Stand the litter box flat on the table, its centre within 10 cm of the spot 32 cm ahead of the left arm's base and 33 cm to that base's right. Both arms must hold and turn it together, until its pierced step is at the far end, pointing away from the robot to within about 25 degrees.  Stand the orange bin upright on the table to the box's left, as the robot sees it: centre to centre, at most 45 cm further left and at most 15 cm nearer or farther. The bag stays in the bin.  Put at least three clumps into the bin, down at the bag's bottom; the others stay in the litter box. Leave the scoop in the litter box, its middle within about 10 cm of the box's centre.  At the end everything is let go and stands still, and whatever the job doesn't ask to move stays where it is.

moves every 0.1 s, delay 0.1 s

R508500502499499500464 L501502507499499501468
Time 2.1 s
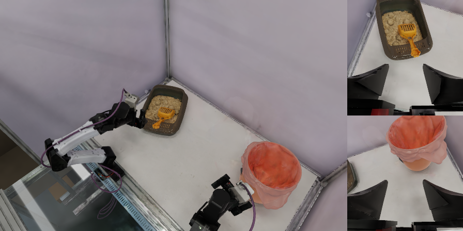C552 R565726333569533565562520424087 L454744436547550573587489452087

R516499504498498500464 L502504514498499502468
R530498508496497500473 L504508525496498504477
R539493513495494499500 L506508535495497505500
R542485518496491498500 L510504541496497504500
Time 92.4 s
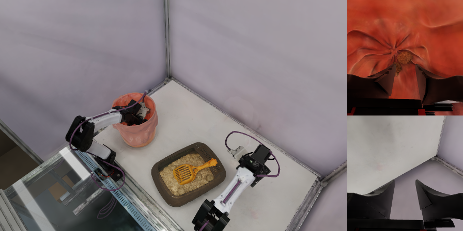C552 R598746356534589530573455552051 L447785438530592527582490444050

L500501500
hold
hold
hold
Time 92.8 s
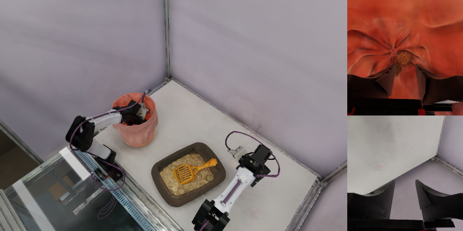C552 R598746356534589530573455552051 L447785437530592526582489444050

hold
L499493501501500501500
L498486501
L495468501502500503500
L492450503503500504500
L491431505506500504500
L487424503508500505500
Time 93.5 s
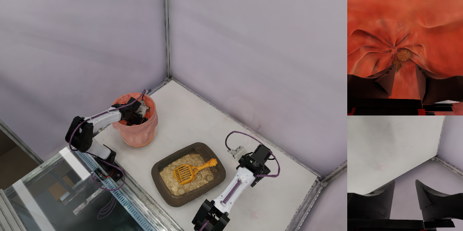C552 R598746356534589530573455552051 L448775439530591528583490444050

L483423497507500507500
L480425492506500509500
L487426485505502508500
L493428478504504508500
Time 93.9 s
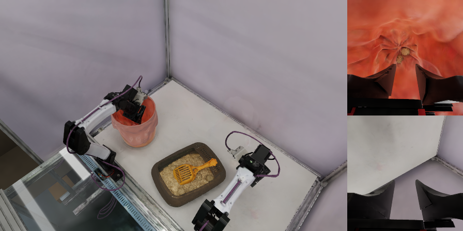C552 R598746356534589530573455552051 L447754442530588537584494445050

L503434469502507506500
L510440464501507506500
L514459461499506506500
L515474460499506506500
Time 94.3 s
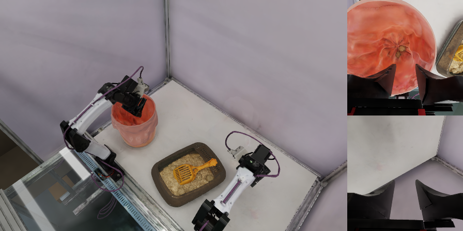C552 R598746356534589530573455552051 L453730434535585539577498436050

L514485463499505506500
L516490466499505506500
L520490468501505504500
L523492468502506503500
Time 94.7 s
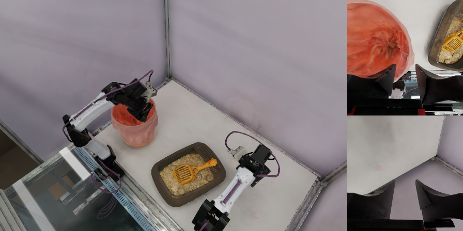C552 R598746356534589530573455552051 L460727423535587533570498429050

L514494477502503502500
L514495478502505503500
L516497478502508504500
L514497481503509504500
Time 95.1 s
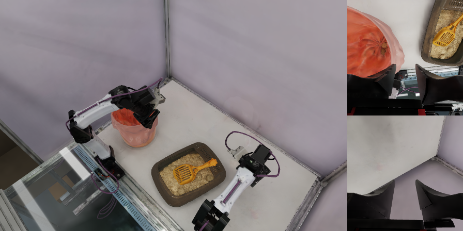C552 R598746356534589530573455552051 L468727414536589529564499423050

L513502478502514506500
L509505481502516507500
L510507478501521508500
L512509474500526508500
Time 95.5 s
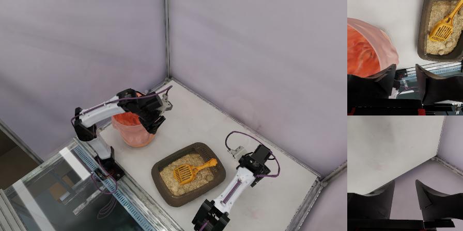C552 R598746356534589530573455552051 L474730407535591523552502415050

L513510472499529508500
L513510472499530507500
L514509472498531505500
L516509472498531504500
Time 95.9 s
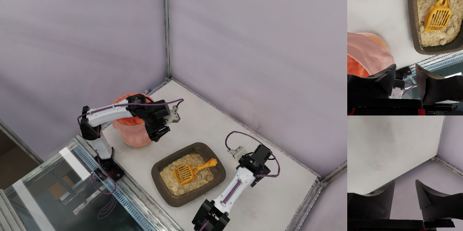C552 R598746356534589530573455552051 L478735400530595512529503404050

L517509472497532502500
L519509471497532500500
L520509470497532499500
L520509470496532498500
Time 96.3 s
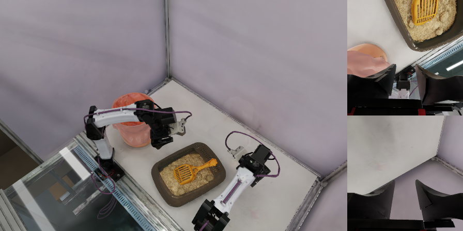C552 R598746356534589530573455552051 L481739394528596501505500400050

L520511469496533498500
L520512469495533497500
L520512469495533496500
L519513468494533495500
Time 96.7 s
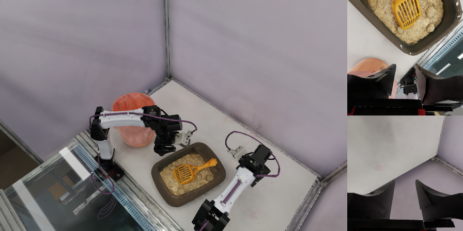C552 R598746356534589530573455552051 L487744386527596489478495403050

L519514468494533495500
L518515467494533495500
L518516466494533494500
L517516466493532493500
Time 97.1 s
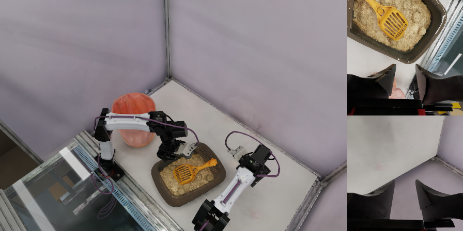C552 R598746356534589530573455552051 L493748379525594476452491413050

L517516466492532492500
L517516466492532491500
L517516465492532490500
L517516463491532490500
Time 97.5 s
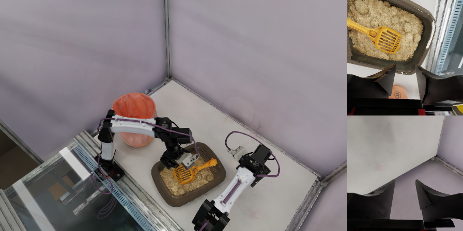C552 R598746356534589530573455552051 L500754371523590463428490431050

L517516463491532489500
L517515463490531488500
L515520464491530487500
L514523465491528487500
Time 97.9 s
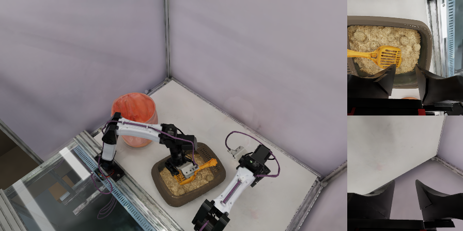C552 R598746356534589530573455552051 L506760363520585451413493452050

L510528470492524490500
L508528476494519493500
L505525481495514495500
L503520484496511496500
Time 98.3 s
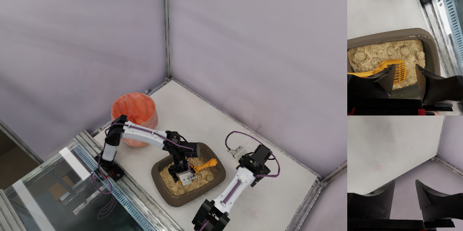C552 R598746356534589530573455552051 L509768359517582445406497466050

L501515485496510496500
L500511486497508497500
L498510487497507498500
L497510487498507499500
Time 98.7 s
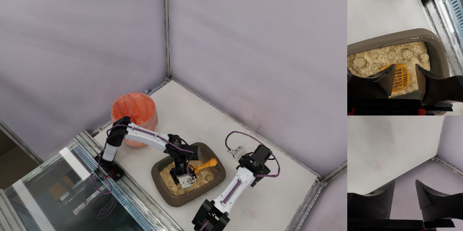C552 R598746356534589530573455552051 L511774358517580443404500471050

L496510487498507500500
L496511488498506501500
L495512488498506501500
L494509489498505501500
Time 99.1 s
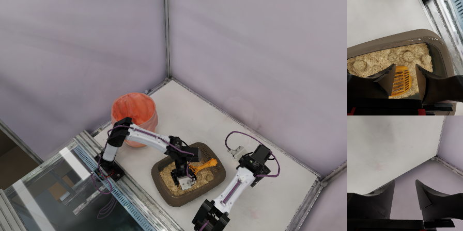C552 R598746356534589530573455552051 L512776357517580442404501473050

L494506490498505501500
L494503490498505501500
L494502490498505501500
L493502490498505501500
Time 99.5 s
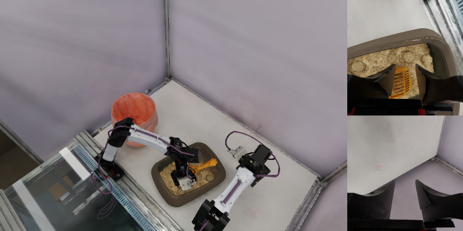C552 R598746356534589530573455552051 L512777357517580442404501473050

L493501490498505501500
L494501491498504501500
L495502494499503502500
L496502498
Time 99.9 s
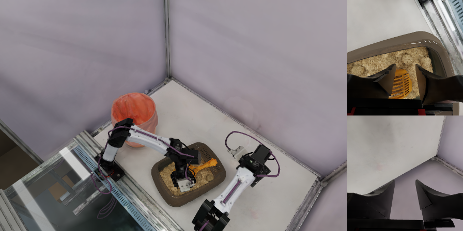C552 R598746356534589530573455552051 L511777354515579440403501477050

L497501501
L497499502
L498498501
L499497501
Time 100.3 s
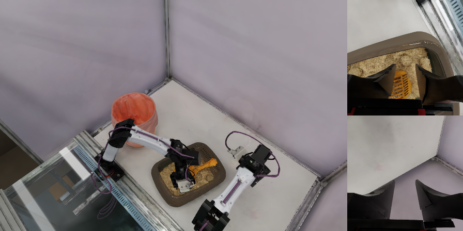C552 R598746356534589530573455552051 L510778354513579440402499478050

L500497501
L501497501
L502497501
L503497500
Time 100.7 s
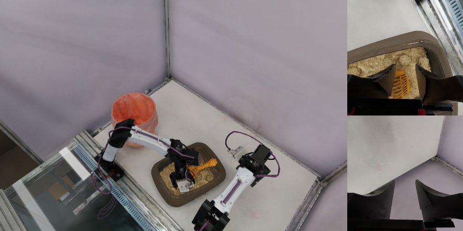C552 R598746356534589530573455552051 L509779354512579440402498478050

L503497500
L502506499
L501515498
L500530498
L499544497
L499542497500501499500
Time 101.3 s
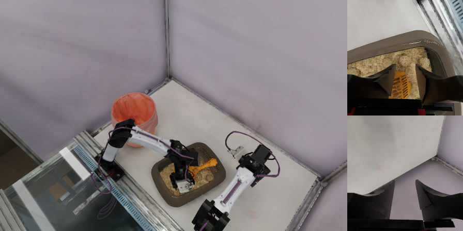C552 R598746356534589530573455552051 L509782354512579440402498478050

L503535497
L505525497
L505516497499500497494
L503512498499500498494
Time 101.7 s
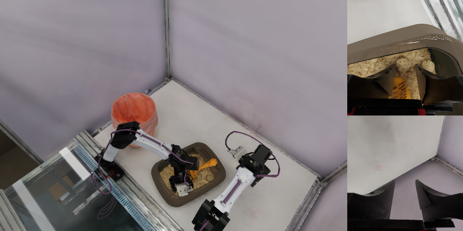C552 R598746356534589530573455552051 L509791354512579440402499478049

L501510498500500499487
L499510498500500500487
L498510499500500500487
L498510499500500501487
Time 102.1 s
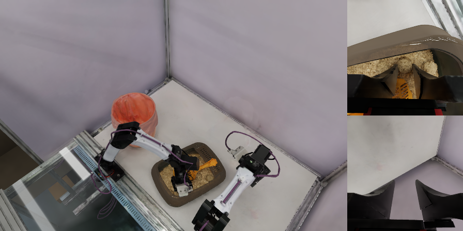C552 R598746356534589530573455552051 L510791354513579440402500478037

L497509499500500501494
L497508499500500501494
L497500499500500501494
L498493499500500501504
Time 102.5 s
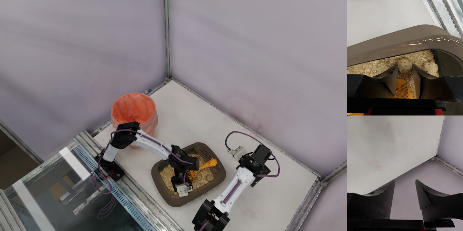C552 R598746356534589530573455552051 L510791354514579440402500478037

L498475499
L498457499
L498452499
L500449499
L498460500
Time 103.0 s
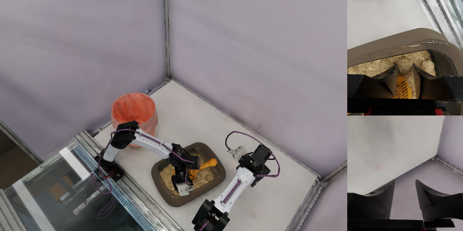C552 R598746356534589530573455552051 L510785353512579440402498479037

L496468500
L497473500
L500474500499500497500
L501474499499500496500
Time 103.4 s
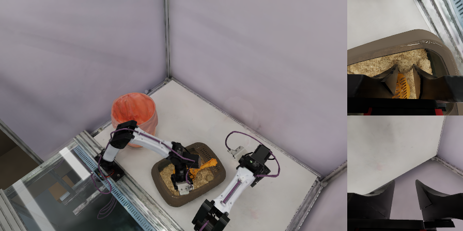C552 R598746356534589530573455552051 L509784354510580441402496479037

L502473499499500496500
L503475499499500495500
L503481499499500496500
L501493500
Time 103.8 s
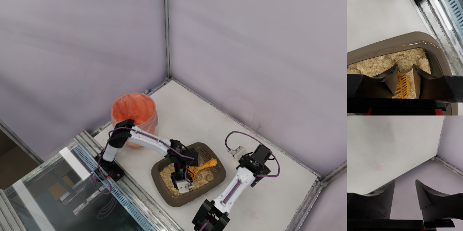C552 R598746356534589530573455552051 L509778353513579440402499479037

L499503500
L499507500
L499507500
L500507500
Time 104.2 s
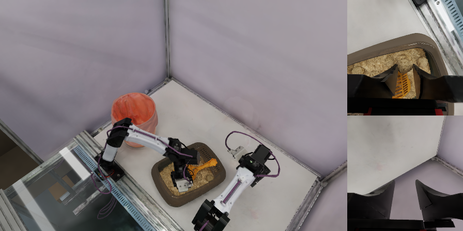C552 R598746356534589530573455552051 L509775353514579440402501479037

L500507500
L500507500
L500507500
L500506500
L500505500
L500503500
hold
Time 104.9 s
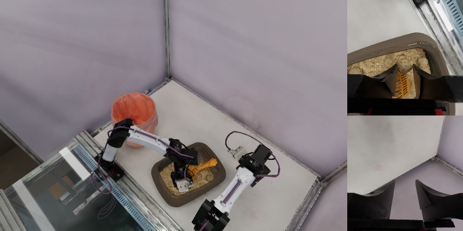C552 R598746356534589530573455552051 L509777353513579440402499479037

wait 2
L499492501500499500500
L499484502500498500500
L496467507501494501500
L494450510501490502500
L491444517504485504500
L486444523506481505500
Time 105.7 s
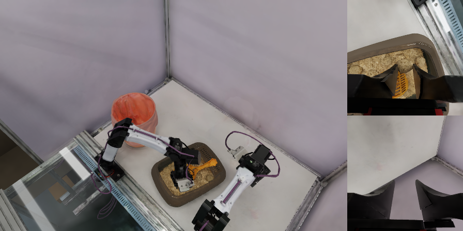C552 R598746356534589530573455552051 L509771353513579440403496474037

L480454530509477508500
L478464536511474510500
L478471540512472511500
L479473542512471510500
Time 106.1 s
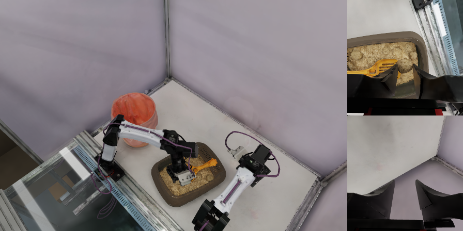C552 R598746356534589530573455552051 L504761357516583446409491459037

L480472542512470509500
L480470542512469507500
L480469541512469506500
L479470541512469505500
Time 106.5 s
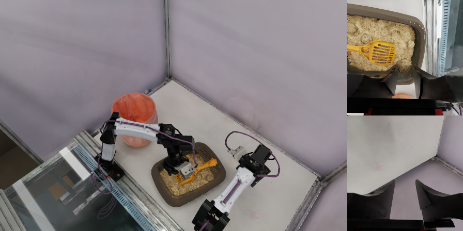C552 R598746356534589530573455552051 L498756367518589459425485435037

L479470541511469504500
L479471541511468504500
L479471541511468503500
L479471541511468502500
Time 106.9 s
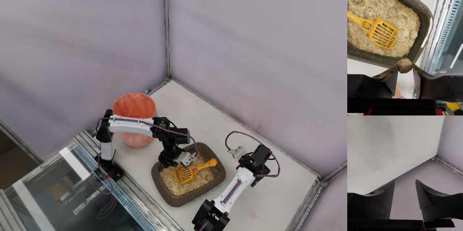C552 R598746356534589530573455552051 L493751374521593469443486419037

L479471541511468501500
L478471541511467500500
L478471541511467499500
L478471540511467498500
